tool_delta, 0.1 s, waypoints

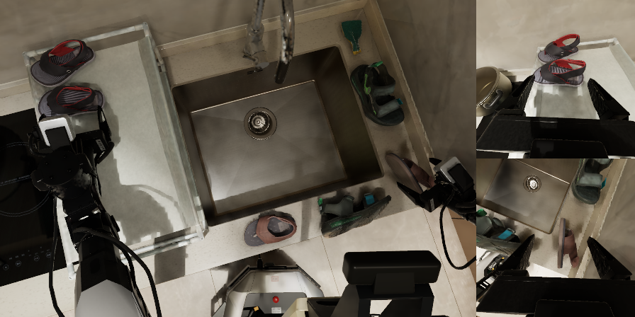R 451 740 73, -36 74 57, 81 -6 59, 94. L -302 606 170, -30 31 90, 95 16 27, 94. Camera 1054, 3 99 15, 100 -3 0

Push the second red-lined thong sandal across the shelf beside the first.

R500500500500500500501 L486470495501501500499
